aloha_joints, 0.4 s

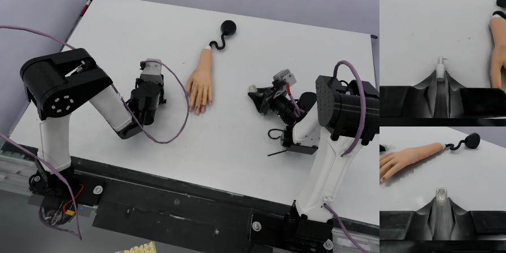R joints 2 131 37 86 -47 -5, 416 -169 19, 65 76 -8, 76 -65 1, 20. L joints -38 116 31 66 -43 -12, 384 153 18, 97 12 -23, 12 -99 -1, 15. Camera -98 -71 722, 44 10 -89, 22 -98 -1
[-0.668, 2.033, 0.544, 1.158, -0.747, -0.210, 0.16, 0.042, 2.283, 0.641, 1.501, -0.824, -0.089, 0.21]

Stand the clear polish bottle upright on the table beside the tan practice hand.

[-0.670, 2.041, 0.550, 1.172, -0.771, -0.210, 0.00, 0.037, 2.301, 0.651, 1.498, -0.843, -0.083, 0.00]
